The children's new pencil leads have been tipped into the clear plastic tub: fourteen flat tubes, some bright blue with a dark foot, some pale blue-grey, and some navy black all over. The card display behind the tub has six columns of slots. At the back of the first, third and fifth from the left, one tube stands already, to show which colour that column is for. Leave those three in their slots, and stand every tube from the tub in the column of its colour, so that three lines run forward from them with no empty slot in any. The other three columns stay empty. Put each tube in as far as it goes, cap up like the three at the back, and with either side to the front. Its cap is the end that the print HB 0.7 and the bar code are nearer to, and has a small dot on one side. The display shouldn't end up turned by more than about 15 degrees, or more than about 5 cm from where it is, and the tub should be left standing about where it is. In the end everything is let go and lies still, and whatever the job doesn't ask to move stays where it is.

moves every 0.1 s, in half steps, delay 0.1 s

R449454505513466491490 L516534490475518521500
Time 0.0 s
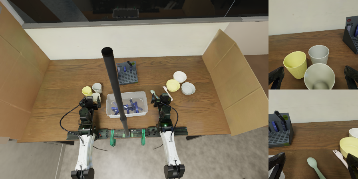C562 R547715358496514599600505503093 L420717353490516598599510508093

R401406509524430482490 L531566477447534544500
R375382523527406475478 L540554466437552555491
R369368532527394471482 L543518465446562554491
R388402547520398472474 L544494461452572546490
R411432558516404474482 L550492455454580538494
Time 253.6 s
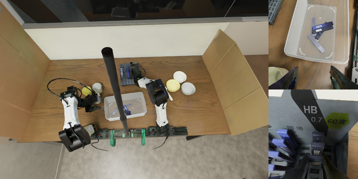C562 R499735425485556581598499518018 L439712334563575521532500405050

R487492518506502501490
R488492516506502501490
R488492512
R489492510
R488494508
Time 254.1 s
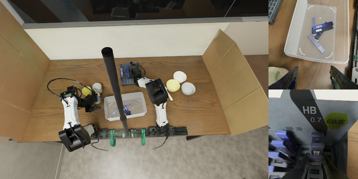C562 R499735426486555582598499517018 L439712334563575521532500405050

R489494504
R490494502
R493494501
R496494500
R494494499
R496494500
R496494500
R496494500
R496494500
R496494500
R496494500
R496494500
R496494500
R490502502499496502490
R483508503498492499490
R478508505498490499490
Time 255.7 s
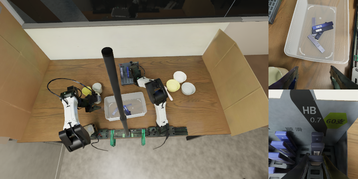C562 R498735427487555583599498516018 L439712334563575521532500405050

R476508504498488499490
R475508502497486501490
R473508501497484501490
R470508499496484500490
R468508498496482500490
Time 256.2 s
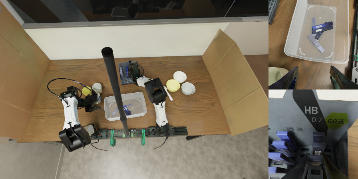C562 R496735429485554583598497519018 L439712334563575521532500405050

R473500496497486503490
R477494494498488504490
R479494493498490504522
R479494493498490504522
R483494494498490504515
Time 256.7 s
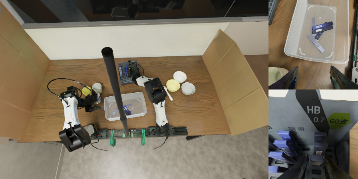C562 R494735430482554582597497524031 L439712334563575521532500405050

R490492498501494503500
R496492500
R497492501
R503484488498498499500
R509474476495500497500
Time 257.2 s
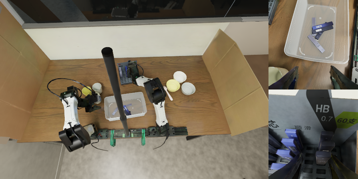C562 R492735429479555581596498526039 L439712334563575521532500405050

R501438465501492503500 L491520496469482519500
R489390457510484511500 L481540493441466537500
R505364452519474520500 L491546500430460556500
R528368449520468523500 L497540516438458573500
R555388439523462522500 L513528535459454583500
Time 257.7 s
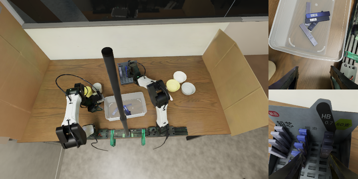C562 R492725422470554579594501535039 L441718332550587502538480410050

R580404436524460520500 L521518549481448588500
R584408413529456518500 L549514565512448578500
R575408396534450516500 L574514578537450568500
R567414370541446512500 L589534559543466546495
R564422353544444509500 L596554540538482528495
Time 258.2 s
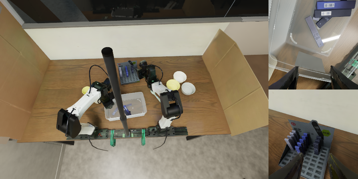C562 R507708412449536578585506552039 L454724338509600497554493416050

R559446344542450504500 L550574516522488519500
R553464344540456499500 L502592496509490519500
R540488371528470497500 L467580485500490520500
R534502399520482496500 L465562480498494519500
R518506438512488499500 L477532492501498512500
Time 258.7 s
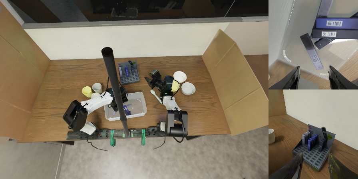C562 R522697387430514571570493571039 L465740339496600507558508419045

R509504462507492499500 L490514502505498509500
R503502479 L498502510508500506500
R504504482 L499502513509500504500
R507504485 L499502513509500504500
R508504488 L499502513507500503500
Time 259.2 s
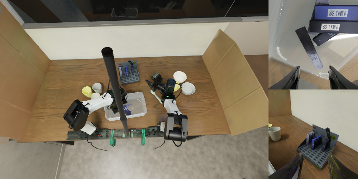C562 R524697380426511567566489575039 L462743337492600505559508420045

R506500492 L498500508505500504500
R503500495 L497500505
L500500504
hold
hold
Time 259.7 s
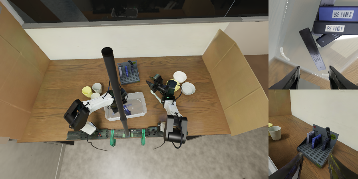C562 R524697379427510567566489574039 L462744338490599507559512420045

hold
hold
L518510517510498487500
L537522535520498476500
L513532510512498484500
L483534479
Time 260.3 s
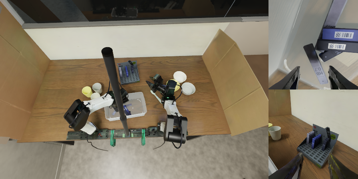C562 R524697379427510567566489574039 L466746343498599516560514421045

L478528476
L490516489
L496510498500498496500
L495512496496498498500
L491512491
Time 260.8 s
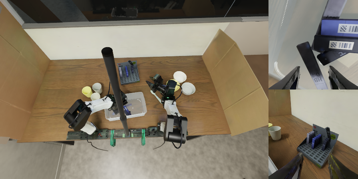C562 R524697379427510567566489574039 L464752340498599516560514421045

L488516488493498501500
L490512489493500501500
L493508492494500499500
L493508492
L493508492
L493508492
L493508492
L493508492496498500495
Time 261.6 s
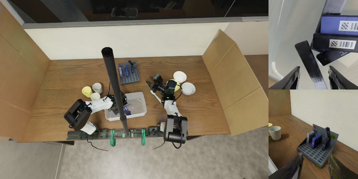C562 R524697379427510567566489574039 L463753340498599515560513421045

L493508492497500503495
L494506495497500503492
L493506497498500504492
L490504498500500504492
L488504501500500504492
